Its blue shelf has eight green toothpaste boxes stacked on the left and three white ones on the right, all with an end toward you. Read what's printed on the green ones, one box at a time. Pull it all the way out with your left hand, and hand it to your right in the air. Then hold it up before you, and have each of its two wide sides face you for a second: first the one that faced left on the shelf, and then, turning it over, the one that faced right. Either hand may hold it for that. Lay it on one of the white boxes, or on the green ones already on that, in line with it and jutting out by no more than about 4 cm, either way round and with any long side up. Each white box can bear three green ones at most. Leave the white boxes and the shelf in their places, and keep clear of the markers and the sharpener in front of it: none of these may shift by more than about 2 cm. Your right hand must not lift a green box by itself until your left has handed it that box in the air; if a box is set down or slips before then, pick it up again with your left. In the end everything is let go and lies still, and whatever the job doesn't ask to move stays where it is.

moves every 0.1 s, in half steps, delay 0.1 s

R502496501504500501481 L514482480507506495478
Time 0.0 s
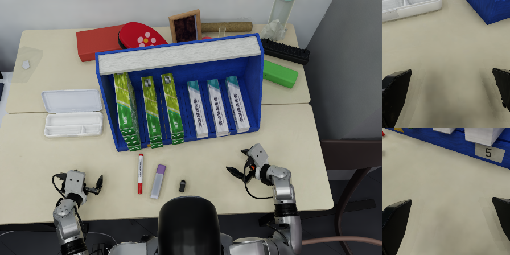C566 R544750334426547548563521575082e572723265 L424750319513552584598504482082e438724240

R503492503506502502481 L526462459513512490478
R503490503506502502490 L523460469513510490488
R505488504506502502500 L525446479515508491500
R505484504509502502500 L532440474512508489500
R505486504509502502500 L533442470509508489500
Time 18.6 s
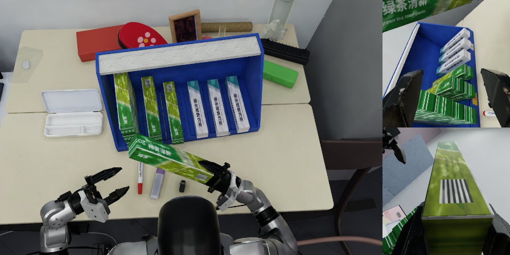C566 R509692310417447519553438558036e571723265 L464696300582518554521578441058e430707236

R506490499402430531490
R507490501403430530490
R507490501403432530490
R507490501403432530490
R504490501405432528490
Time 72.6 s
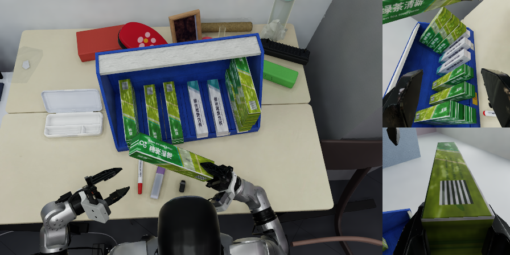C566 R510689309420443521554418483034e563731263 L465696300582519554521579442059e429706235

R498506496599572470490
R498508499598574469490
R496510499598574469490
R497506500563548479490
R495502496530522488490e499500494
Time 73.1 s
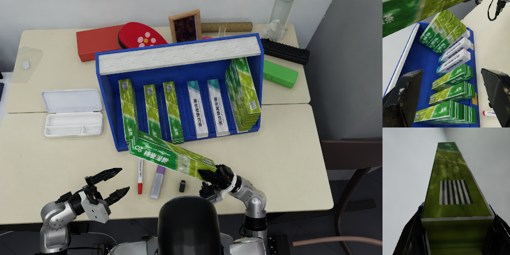C566 R510691307421444523512449415034e552736260 L465696300582519554521579442059e429706235

R495498493508502496490
R494498492
R494496492
R495496493
R497498495
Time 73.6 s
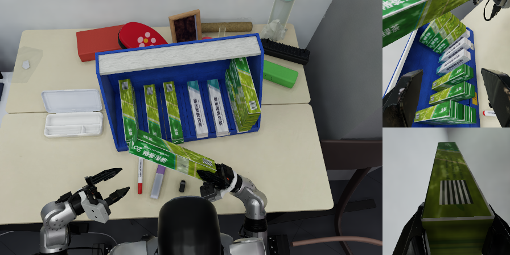C566 R510691307420445523509451413034e552736260 L465696300582519554521579442059e429706235

R497498495
R498498496
hold
hold
hold
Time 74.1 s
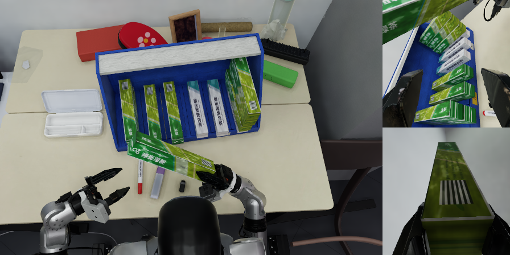C566 R509690306420444522510452413034e553736260 L465696300582519554521579442059e429706235

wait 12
R500500500467476509490
R500500500432452517490
R501500498409434523490
R504496495403428527490
R502494494402426528490
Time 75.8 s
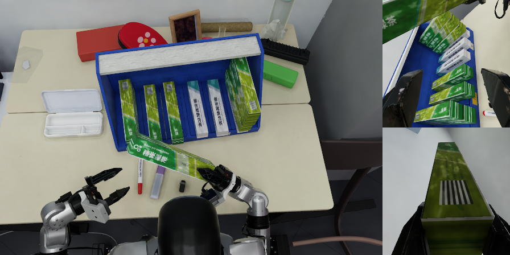C566 R510691308418447523538421452035e557734261 L465696300582519554521579442059e429706235

R504492495402428531490
R504492501401430530490
R504492501399430531490
R503494503398430530490
R504492501399432531490
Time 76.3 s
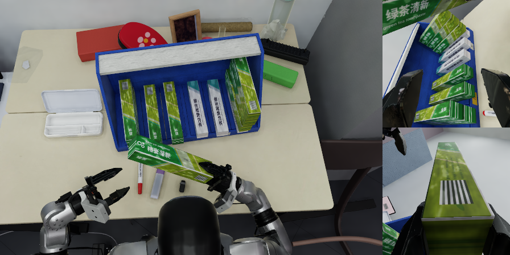C566 R509692310417448520555428543036e569726264 L465696300582519554521579442059e429706235

R506490499402432531490
R506490499402432531490
R504488501403432530490
R504488501403434530490
R507488501405434528490
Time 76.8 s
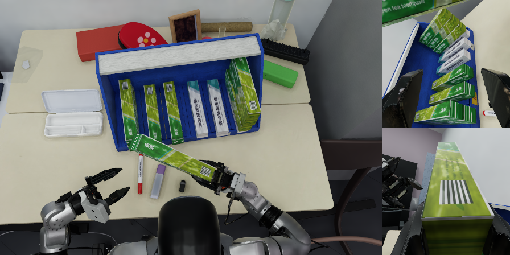C566 R508694311417447518524497597036e577717267 L465696300582519554521579442059e429706235

R506488499406434529490
R506486499441458522490
R506486499477482512490
R506486499
R506488499509500502490
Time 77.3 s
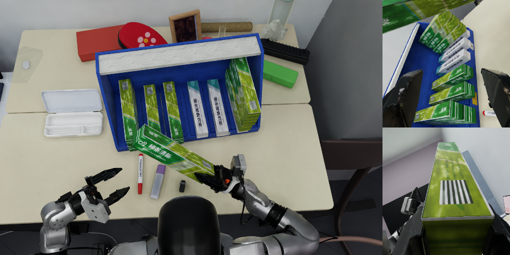C566 R508696310419445520493542591035e579712268 L465696300582519554521579442059e429706235

R504488501510502500490
R504488501510502500490
R504490501510504500490
R504492501507502501490
R502496501
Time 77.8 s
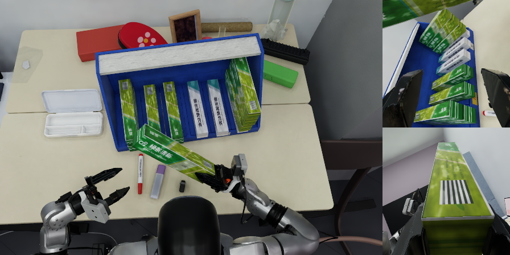C566 R508694310420443518493539592035e579711268 L465696300582519554521579442059e429706235

hold
hold
hold
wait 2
R505506507499516492490 L498502512494490492500
R509512515500530484490 L498506522488480483500
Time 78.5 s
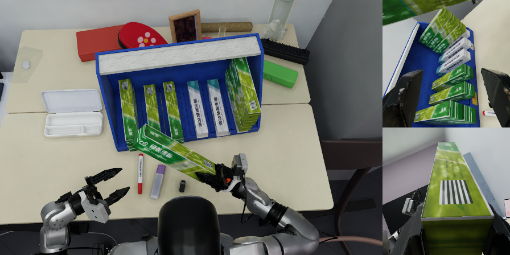C566 R508695311419445520496538592035e580711267 L464696300581518555523578441059e430706234

R513514521501540480490 L499510533483472476500
R515512523504540480490 L498512537483470476500
R518516528502540478490 L498516540483470476500
R522518531502540478490 L497520542483470476500
R522522536502540478490 L497526542485470477500
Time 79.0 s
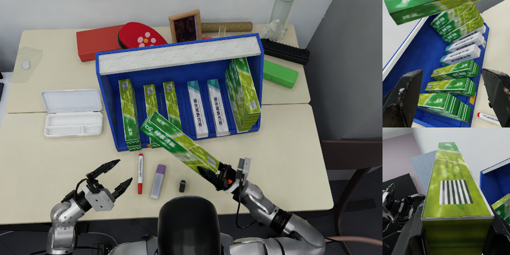C566 R513699317421459545531536588035e581709264 L464699308570511570550563440059e430706233

R524522537502540478490 L496528543485470477500
R524524543501540477490 L497532542488470477500
R529526547499540479490 L497536539488468477500
R529530553498540477490 L496540536488468477500
R531532557496540476490 L495544535489468478500
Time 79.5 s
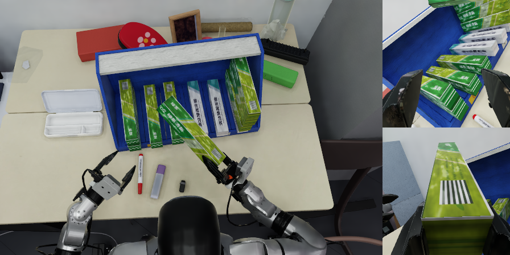C566 R519705327432472568561529574036e581709264 L462705318553507585574545450059e430709235

R531532559496538476490 L496546533491468477500
R532536562493538476490 L499548530492468478500
R532540565492538478490 L501548527492468478500
R532544565491538477490 L502548523492468478500
R532550565489538476490 L505546519492468481500
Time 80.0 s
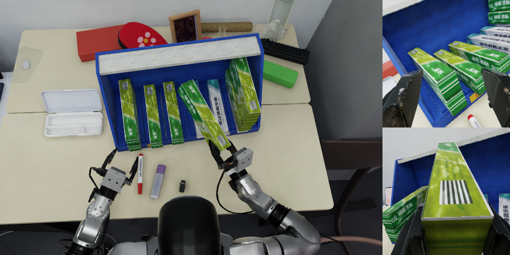C566 R527712340450486585583520552036e579712268 L461715325530505595592526470059e433716239

R532552565489536476490 L506542518494466482500
R523538545492524481490 L507526511496478489500
R523540542492524481490 L508524509498480490500
R522542546492526481490 L507520511499478489500e518526520
R518538541494522485490 L508516509498480490500e518522520
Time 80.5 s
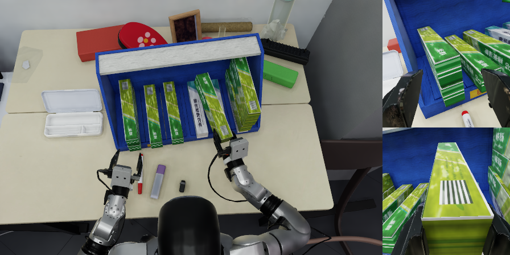C566 R531722351468498595594510532036e574716274 L461723329509507599599513490059e438724242

R519538534494520485490 L508514506498482493500
R517534530496518486490 L508510506499484492500
R513528529497516487490 L511506506501486493500
R512522523498514490490 L506504505501488496500
R510516519499512492490 L507502504501492498500
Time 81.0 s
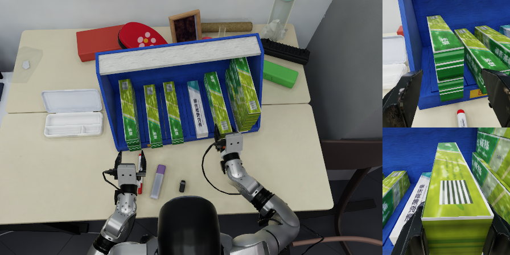C566 R534730357479506598598504520036e570719278 L461727331496510599600506503059e442729245

R509512515499508492490 L507498504501494498500
R505506509501506493490 L506494502
R502504510 L506496505503492497500
R497502513 L506498508501486493500
R497502516 L508502509502482491500
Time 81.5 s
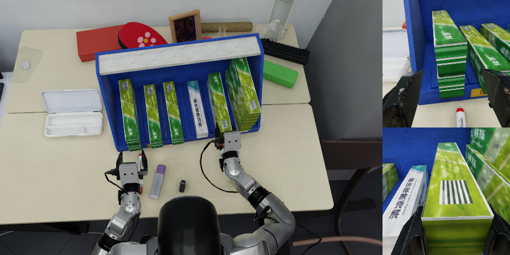C566 R535733359484508598599501516036e567720279 L461728332489512599599502511059e445731247

R499500514 L508504509501482493500
R500496510 L506498505501490496500
R499494504 L507492504
R497492503 L507490501
R497492503 L507488501
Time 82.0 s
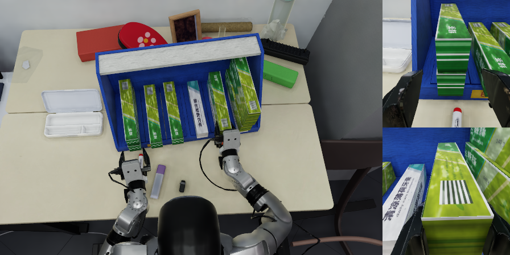C566 R535734361484508598599501516036e566721280 L461730333481514597598499519059e449734249

R499492502 L508486499
R499492502 L508486499
R499492502 L507488501
R499492502 L504494501
R500494500 L503496500
hold
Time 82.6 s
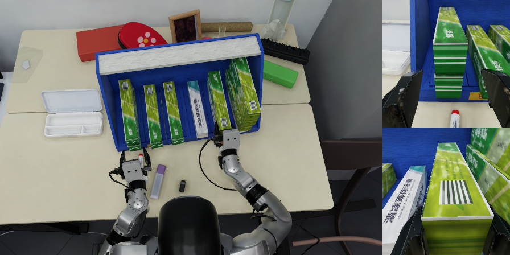C566 R535733361484507598599500516036e566720280 L462729333482513598598499518059e449734250

hold
hold
hold
R503506500499500502490 L493502528502500501500
R504512501497498503490 L486504555
R506510502497498503526 L477508572
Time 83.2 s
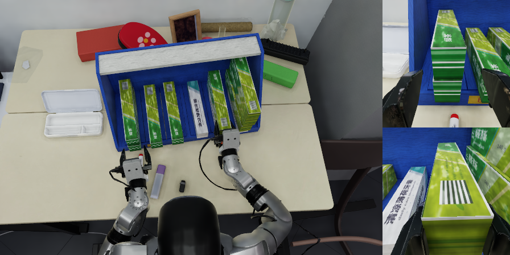C566 R535733361483506598599500517036e566720280 L462728337483511598598499517059e449734253

R504510501499500502526 L474510572
R506510492497502500516 L480510556
R508514484 L484510541
R508510465 L488506521498498499465
R508508452 L491502511498498499465
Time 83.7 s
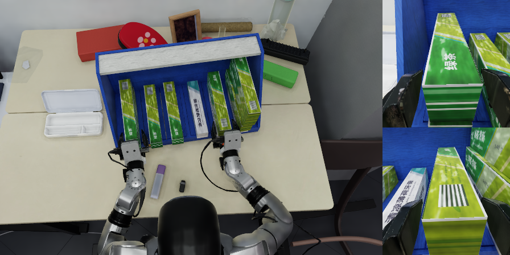C566 R536733359483505598599501517060e568720278 L459730349482512598598500518045e450733263

R507502441 L495498503500500500478
R508498437 L496498505500500500488
R506488445503486497500 L497490497501500498490
R503482456511474493500 L499480492501500498490
R498476465515466491500 L503464474505512507491
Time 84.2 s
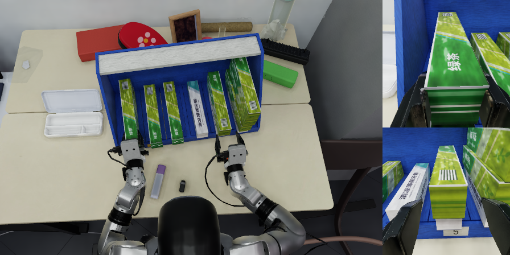C566 R538730347477503597597498523060e575717270 L459729348482513598598500518034e448732262

R494476467515466491500 L505450463510526516490
R494474469513466490500 L507438457516534521490
R494476469513466490500 L514434457520538519490
R494474472514466489500 L516432459522538518490
R494476472516466490500 L513432459522536518490
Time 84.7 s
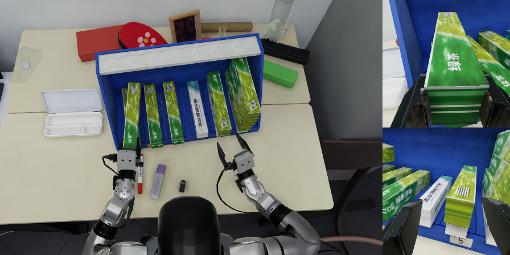C566 R535722341450493586586486548060e580711266 L460722338505507600599515494034e440727253

R497478475514468489500 L513432459520536519490
R497478475514470489500 L511434458520538519490
R497478475514470489500 L511434458520538519490
R497478475514470489500 L511434458523536519490
R499480473514472489500 L514436457523536519490
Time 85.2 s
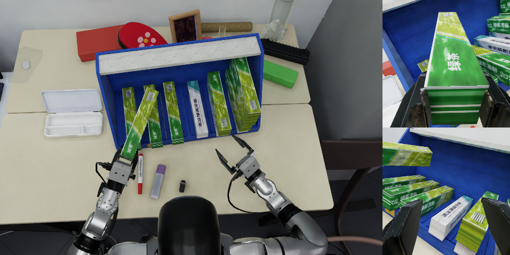C566 R532714335428486568568471567060e582706265 L463713328533501594590531468034e433718243

R499480473514472489500 L514440457522538521490
R499478473517472488500 L513442459522538523490
R499478476517474488500 L509446461521536522490
R499478476516474490500 L509450461521534522490
R499478476516474490500 L510454459518534522490
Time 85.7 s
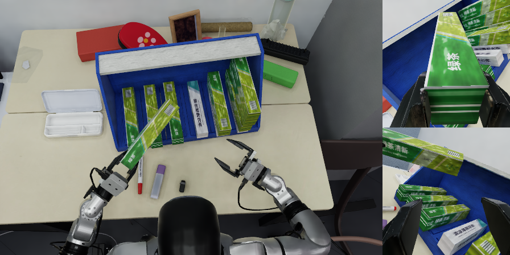C566 R528707328412484544546453576060e583704266 L467705318560499580570549448034e430711238

R501478477516474490500 L510456462516534521490
R499480479516476490500 L509458464516536521490
R499482479516476490500 L509460466516536518490
R498482480516476490500 L509462466516534518490
R498484483518476491500 L508464468516534518490
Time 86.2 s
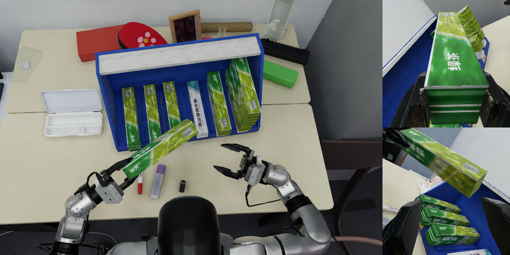C566 R524701320402488518522437574060e582703268 L472699309581504559543565437034e428707239

R498486483516476493500 L508466471515534520490
R500490487514480493500 L505470478513530516490
R502492491509484495500 L501474483511524512490
R503494497507488498500 L500478487509518508490
R504496501503492500500 L499484492505512504490
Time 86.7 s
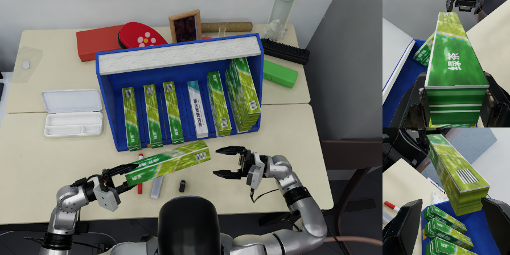C566 R521697315400493497503425566060e581703273 L474695303591513539516575436035e426704244

R504496501504492498500 L501484493506514505490
R501496498505488497500 L501482493508518506490
R500494497507486495500 L502482491508522509490
R503498503501492498500 L498486496505512504490
R508502506 L493488502
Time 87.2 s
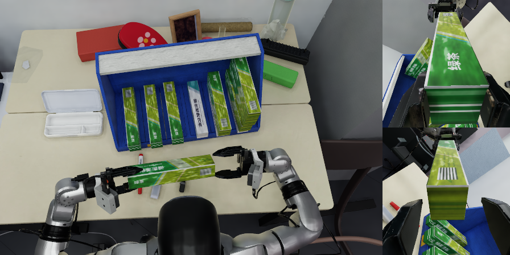C566 R520696313401499485492419558060e579703276 L476694300595521525499578438035e425701248

R508502509492504504500 L493488505499498494490
R506500508492504504500 L493486505501498493490
R505500509492504504500 L493486505502496494490
R505500509492504504500 L493486505502496494490
R506502508493504502500 L493488505
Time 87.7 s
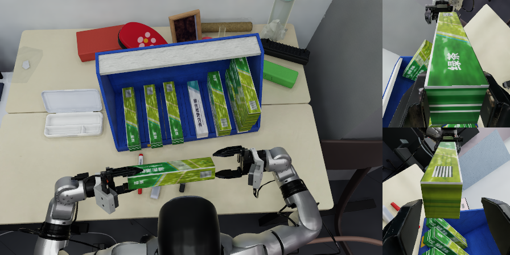C566 R520696313401497485493420559060e579704276 L476694300595520525500578437035e425701249

R503504505 L496490505
R502502501 L497494503
hold
hold
hold
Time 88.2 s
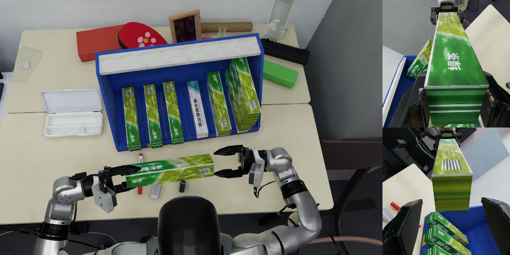C566 R521696314401496486494421561060e579704276 L475693301595518526502578438035e425700249

hold
R483496496 L520502504
R462494492 L538504508
R459498490 L542510506
R466500491 L532514505
R481502495501500498465 L517512504
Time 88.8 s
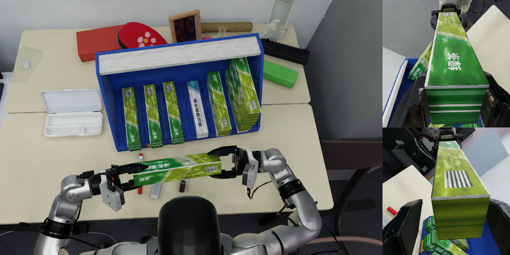C566 R515695313401496487495421562060e579704276 L481692302595517527503579439035e425699250

R488500498503500500465 L509510502
R494500498503500500479 L504508501
R495502496503498500489 L503504503
R495500496503498500490 L504504501499500502525
R495500496503498500491 L504504501499500502525
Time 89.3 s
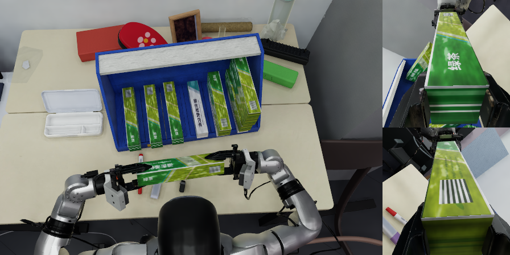C566 R514695313401496488496421562034e579704276 L482692303595517527503579439043e425699250

R501500496503498500491 L481504495497502503516
R510496500 L456504490
R503488503503512513490 L436500489500492500500
R493480505504524521490 L435500488501484498500
R489480501504520517490 L454500490502486501500
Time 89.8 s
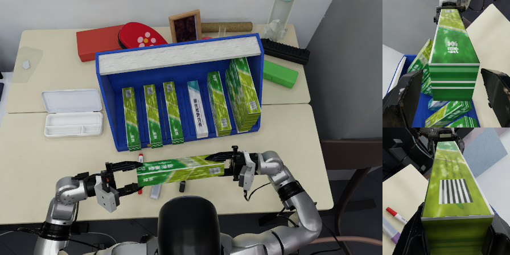C566 R514696312401492493501421562034e579705275 L473693301594517530506578437058e426701247

R489478501508520519490 L462502492502482504500
R491474505505522525490 L467510493500478503500
R492476504505522525490 L467514493499476504500
R487484494510520526490 L475512495501474506500
R488484495510522529490 L481514498499474504500
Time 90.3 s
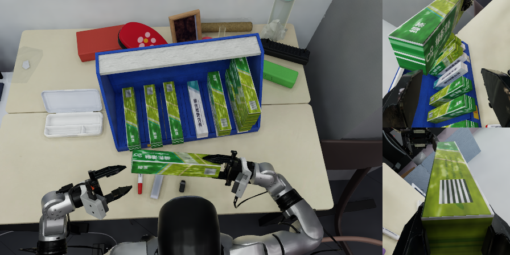C566 R512693312403477508523422558034e580708270 L466694300587517546517578440059e428705239

R491486495511516522490 L488512498500480503500
R492488494512516523490 L494508501500490503500
R491488492513518531490 L499506502
R492492494509514523490 L500506500
R494494492512512523490 L498506499
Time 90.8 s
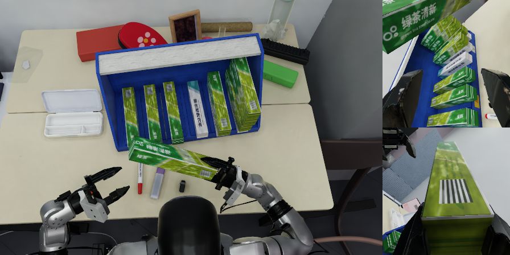C566 R511691311412457518546425548034e575718266 L465695300583516553521579442059e429706236

R493498489514514530490 L498506499
R495500491549532516490 L498506499
R498502493577554491490 L498506499
R498504496596568475490
R500504497598572472490
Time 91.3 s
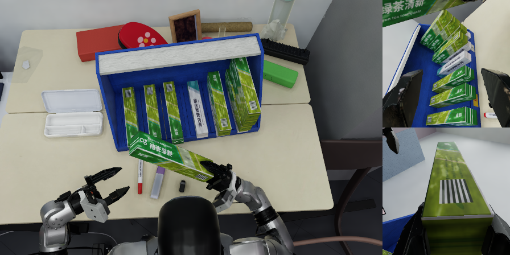C566 R510690309420444522558418501034e565729263 L465696300583518553521578442059e429706235

R498502496601570471490
R497506497599572470490e438532488
R497506497599572470490e442528486
R497506497598574469490
R496508499563548477490
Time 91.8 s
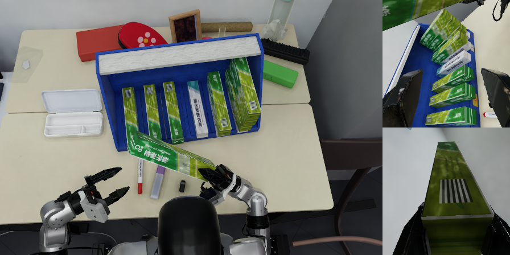C566 R510690307421443523519442421034e554735261 L465696300583518553521578442059e429706235

R497502497532522490490
R497500495508502499490
R495496493
R495496493
R495498493
